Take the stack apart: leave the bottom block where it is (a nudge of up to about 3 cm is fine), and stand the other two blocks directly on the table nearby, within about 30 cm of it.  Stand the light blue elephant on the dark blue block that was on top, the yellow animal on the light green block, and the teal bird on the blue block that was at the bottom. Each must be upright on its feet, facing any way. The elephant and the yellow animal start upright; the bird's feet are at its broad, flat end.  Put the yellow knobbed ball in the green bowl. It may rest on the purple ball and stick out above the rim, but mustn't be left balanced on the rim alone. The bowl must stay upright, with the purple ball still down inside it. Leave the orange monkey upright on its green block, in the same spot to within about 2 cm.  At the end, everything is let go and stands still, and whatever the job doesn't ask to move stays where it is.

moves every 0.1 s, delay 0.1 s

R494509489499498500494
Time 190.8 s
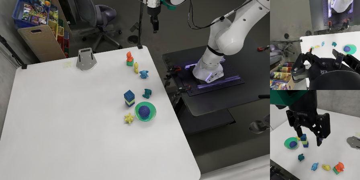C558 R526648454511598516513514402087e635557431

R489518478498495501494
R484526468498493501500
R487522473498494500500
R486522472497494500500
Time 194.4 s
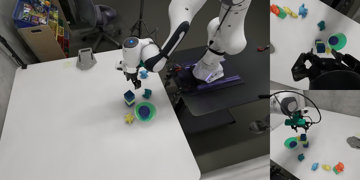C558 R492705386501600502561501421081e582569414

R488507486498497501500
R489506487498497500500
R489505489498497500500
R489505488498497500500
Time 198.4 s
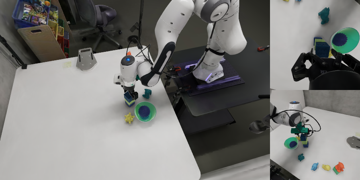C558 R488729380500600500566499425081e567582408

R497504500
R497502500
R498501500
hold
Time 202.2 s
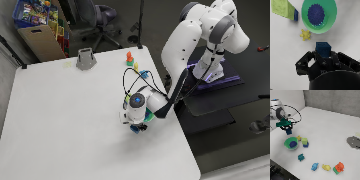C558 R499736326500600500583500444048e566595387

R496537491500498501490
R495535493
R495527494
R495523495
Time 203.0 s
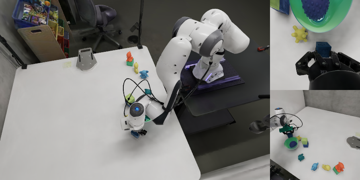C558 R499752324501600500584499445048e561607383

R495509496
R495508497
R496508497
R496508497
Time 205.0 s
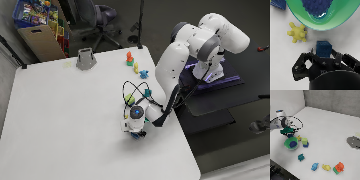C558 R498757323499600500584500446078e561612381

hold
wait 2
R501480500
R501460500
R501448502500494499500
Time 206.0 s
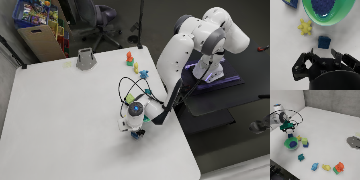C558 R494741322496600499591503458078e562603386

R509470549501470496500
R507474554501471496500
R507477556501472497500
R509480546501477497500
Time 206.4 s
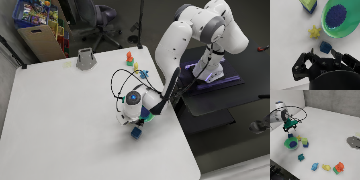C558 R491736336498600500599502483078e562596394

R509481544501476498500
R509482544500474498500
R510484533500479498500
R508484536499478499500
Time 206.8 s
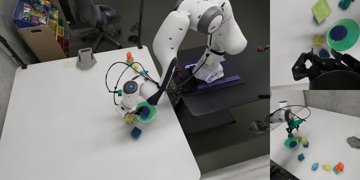C558 R490733348499600501600501504078e561592402

R506483540499475499500
R508485531499480499500
R506484536499478499500
R505483539499475499500
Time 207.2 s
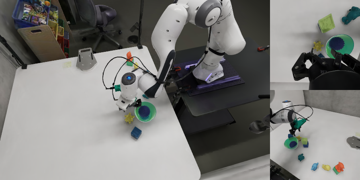C558 R488731358500600500597500523078e561589409

R507485530499480500500
R506484532499480500500
R507485531500480500500
R507485529500479500500
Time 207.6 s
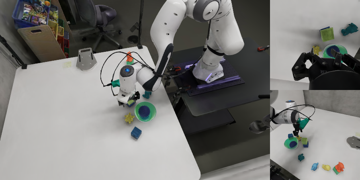C558 R487730367500600500591500541078e561587415

R508487522499484500500
R508487519499486499500
R508488517499487499500
R508488516500488500500
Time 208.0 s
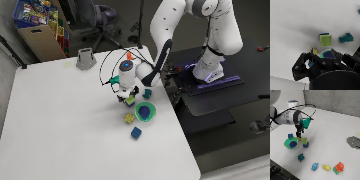C558 R486728373500600500585500552078e561586419

R509488515500489500500
R509488514500490500500
R509489512500490499500
R509489512500491499500
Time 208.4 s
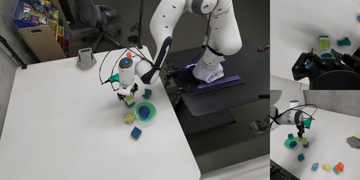C558 R485728377500600500581500558078e562585421

R509489512500491499500
R510490511500492499500
R510490508500494499500
R511490506500495499500
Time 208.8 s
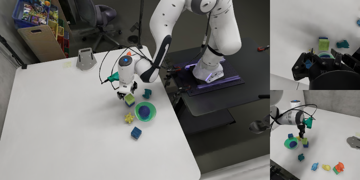C558 R485727379500600500579500562078e562585422

R511490504500495499500
R511490503500496500500
R511490504500496500500
R509491504501497500500
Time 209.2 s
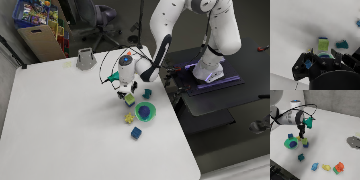C558 R486726379500600499577500563078e563584423

R506494504
R503497502
hold
hold
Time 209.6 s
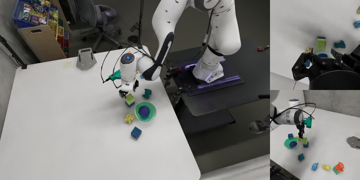C558 R488724380500600500576500565078e564582423

R499502499
R498502499
R498502499
R498502499
R498502499
R498502499
R498502499
R498502499
R498502499
R498502499
R498501499
R498501499
hold
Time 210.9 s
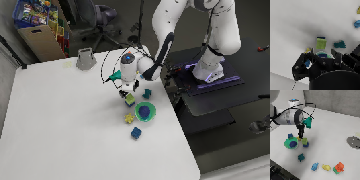C558 R488725380500600500576500565078e564582423

hold
hold
hold
hold
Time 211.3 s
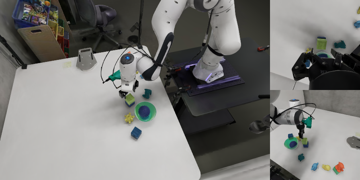C558 R487725380500600500576500565078e563583423

hold
R501514503500502500500
R502526506
R501534507500504500500
R499536504499503501500
R497532501499502501500
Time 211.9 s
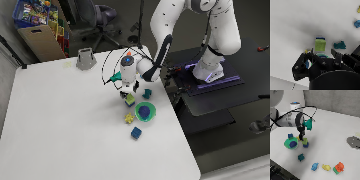C558 R489732383502600501577497563078e561586423

R495526498
R494520497499502502500
R494515497499502503500
R494512498499501503500
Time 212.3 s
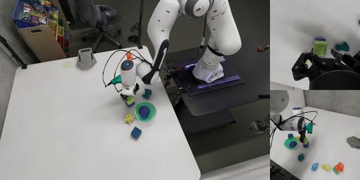C558 R489739383503600501578497563078e558590423

R495511498499501503500
R495511498499501503500
R496511498499501503500
R496509498
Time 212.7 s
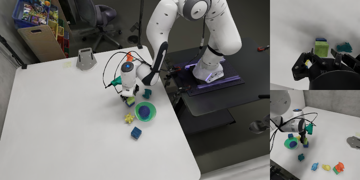C558 R489742383503600501578497563078e556592422

R496506499
R496503499
R495501499
R496501499
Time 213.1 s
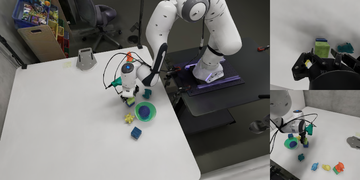C558 R489743383502600501577497563078e555593422

R496501499
R498501499
hold
hold
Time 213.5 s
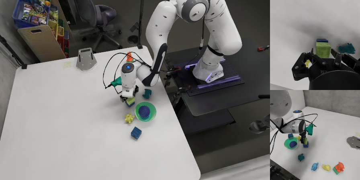C558 R488744382500600500578499563078e555593421

hold
hold
hold
hold
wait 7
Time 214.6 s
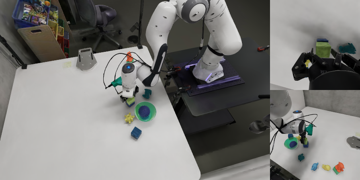C558 R488744382500600500578500562078e555594421

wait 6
R500498501500500500460
R500498501500500500460
R500499501500500499460
R501499501500500499460
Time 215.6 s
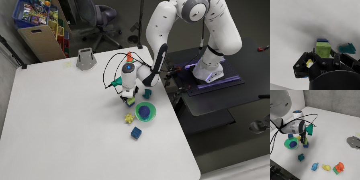C558 R488744382500600500578500562057e555593421

R501500500500500499460
R501501500500500499460
R501501500500500499460
R501501500500500499460
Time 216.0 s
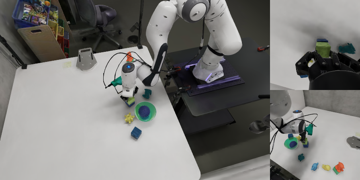C558 R488743382500600500578500562048e556593421

R501501499500500499460
R489489494500503499490
R477477488500505499490
R463477482500508500490
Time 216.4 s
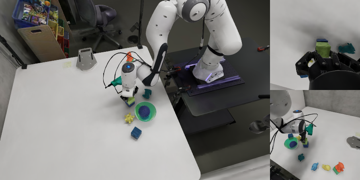C558 R487742382501600501579499561048e556593421

R454481477499509500490
R451489475499510500490
R461499478499508499490
R460509475499508499490
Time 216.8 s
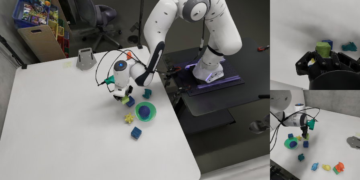C558 R475734378500600501583500555048e555595420

R457516474499509499490
R452519472499510499490
R458518476499509499490
R465529480500509500490
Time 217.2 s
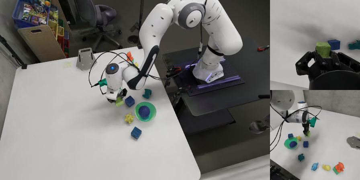C558 R465736373500600500587499549048e551602417

R473537485500509500490
R478541487500509500490
R483534489500507500490
R485530491500505500490
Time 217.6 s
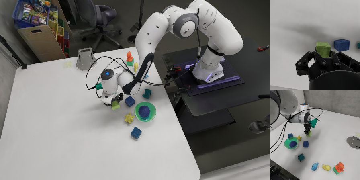C558 R461745370501600501591499542048e547611414

R487525492500503500490
R489522493
R491521494
R492519494
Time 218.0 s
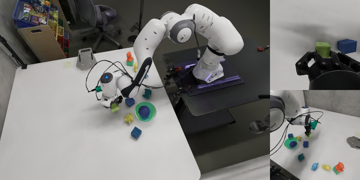C558 R460750370501600500591499541048e546617413

R492516494
R492515494
R492515494
R492515495
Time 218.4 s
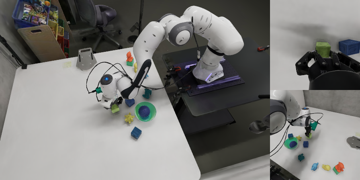C558 R460753370502600500591498541048e545620413

R492514495
R492512495
R492509494
R492507494
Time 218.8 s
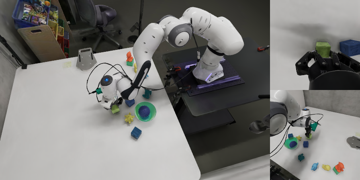C558 R460755370502600501591498541048e545621412

R492507494
R493506495
R495505496
R497503498
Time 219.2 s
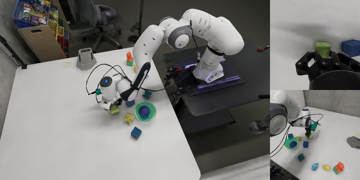C558 R458756368501600501592499540048e545623411

R498501500
hold
hold
hold
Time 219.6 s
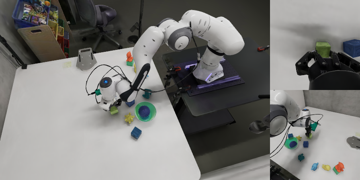C558 R457757368501600501592499540048e545624410

hold
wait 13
R502500500499500500529
R502500500499500500529
R502500500500500500529
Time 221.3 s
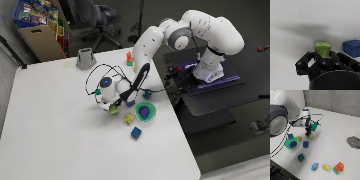C558 R457757369500600500592499540054e545624411

R502499500500500500523
R501498499500500500515
R500498500500500500506
R500498501
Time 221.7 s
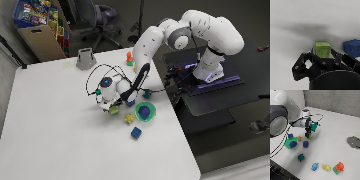C558 R458757368501600500592500540077e545624411

R500498501
R500498501
R500498501
hold
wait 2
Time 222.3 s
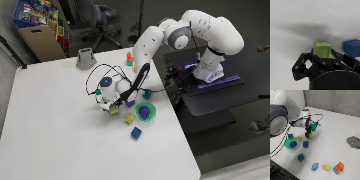C558 R458757368500600500592500540077e545623411

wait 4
R500480500
R500461500
R501451501501506500500
R505448503501511499500
R511457509501519499500
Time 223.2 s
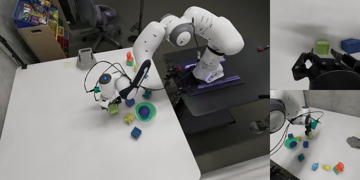C558 R456746368499600499593501537077e546616412

R516467514501524498500
R523478523502527498500
R526484531502529498500
R530488536502528499500
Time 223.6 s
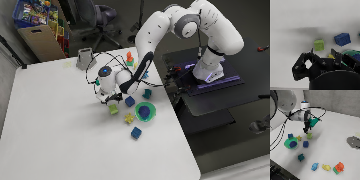C558 R460737372501600499599499514077e550606414

R531490539501528501500
R526493532501522501500
R527494531501522501500
R527494531501524501500
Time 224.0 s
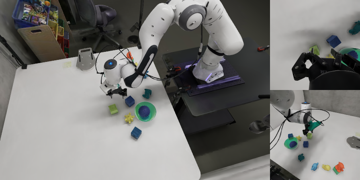C558 R468736383502600500599498490077e554597417

R528494533501527502500
R529494535501528502500
R530493536501528502500
R530493536501529501500
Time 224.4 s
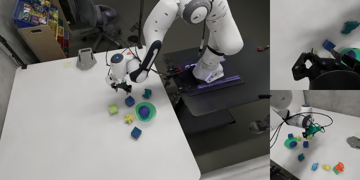C558 R477735394502600500593498464077e558590419

R530492535500529501500
R529492535500529502500
R528492535501528502500
R528493535501528502500
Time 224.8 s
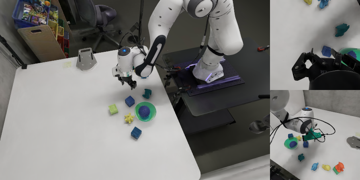C558 R487734408502600500577498436077e563584422

R528493533501528502500
R527493533501528502500
R526493533500528502500
R525493533500529502500
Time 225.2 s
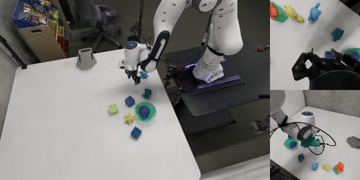C558 R496734418502600500559499419077e567579424

R525493534500529502500
R524493534501528501500
R524492533501528501500
R523492533501528502500
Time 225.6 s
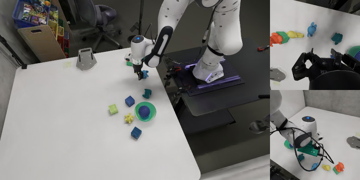C558 R505733430502600500533499406077e571576427

R521493530501526502500
R518493527501523502500
R513494522500520502500
R505494513500513502500
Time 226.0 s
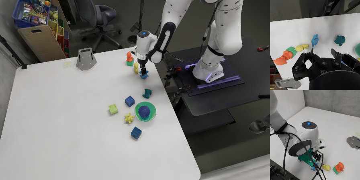C558 R513732439502600500509500400077e574573429

R502495510500511502500
R500495508501510502500
R500496508501509501500
R499496508501508501500
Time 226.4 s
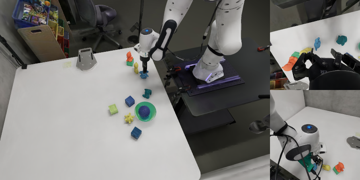C558 R517732443502600499499499400077e576572430

R498497507501508501500
R497497507501507502500
R497497507500507502500
R497496507500506502500
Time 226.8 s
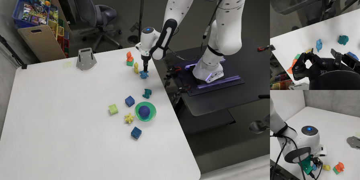C558 R519732445502600500492500400077e577571430

R495496505500505502500
R493496502501503502500
R491497499
R491497498
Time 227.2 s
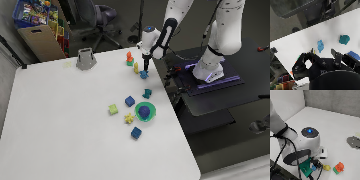C558 R520732447502600499488499401077e577571431

R490497498
R490497498
R491498498
R493499498
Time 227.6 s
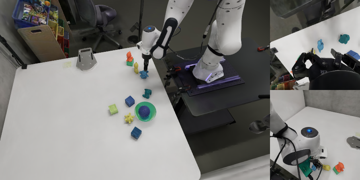C558 R519731447500600500487500401077e578571431

R494500500
R496501502
R497501503
R499502503
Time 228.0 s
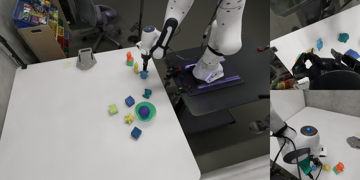C558 R517730446499600500487500401077e578571430

R500502501
R501503500
R501503500
R501503500
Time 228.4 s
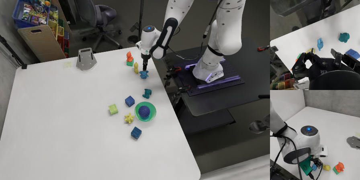C558 R517730447500600500488500401077e578571431

R501502500
hold
hold
hold
hold
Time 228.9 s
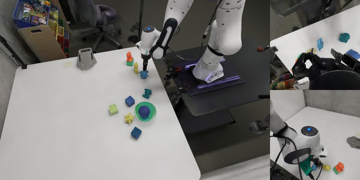C558 R517731447500600500488500401077e577571431

hold
R500514500499503499484
R500526500500505499484
R499527500500505500486
R497531499499504501495
